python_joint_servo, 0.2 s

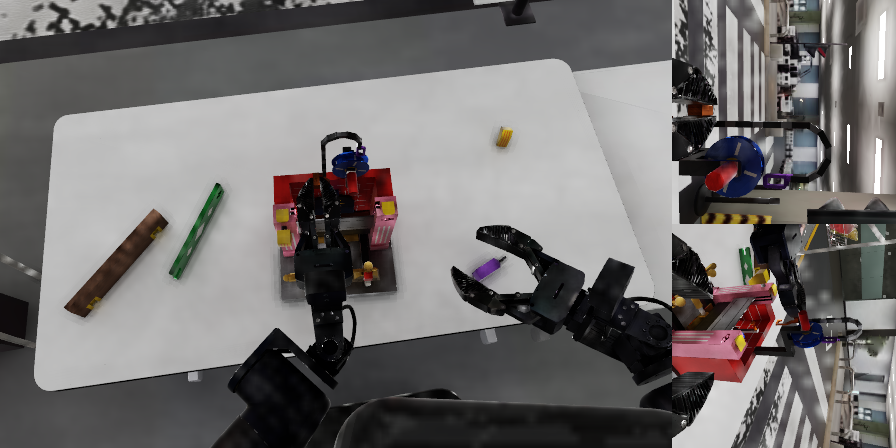R joints 47 -27 -11 -132 -17 4 32, 312 -175 249, 71 65 -29, 68 -74 1, 65. L joints 0 22 -50 -104 10 -7 46, 455 27 262, 99 -10 2, -10 -99 0, 10. Camera 141 58 925, 35 -7 -93, -19 -98 0
right.servo_j([0.817, -0.465, -0.199, -2.310, -0.292, 0.078, 0.565])
right.gripper.move(0.065)
left.servo_j([-0.008, 0.383, -0.872, -1.822, 0.169, -0.127, 0.801])
left.gripper.move(0.010)

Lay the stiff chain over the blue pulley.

left.servo_j([-0.010, 0.369, -0.877, -1.796, 0.160, -0.144, 0.804])
left.gripper.move(0.000)
